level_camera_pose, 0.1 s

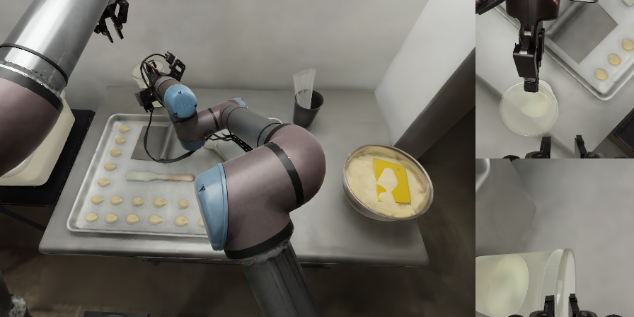R -297 587 697, -50 38 78, -21 -93 32, 15. L -365 438 698, -7 99 12, -79 1 -61, 25. Camera 752, -1 85 53, 100 1 0
R426647424450538578479407532015 L409610425493599512421501439025

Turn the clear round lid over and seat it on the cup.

R428646420451542576477409536015
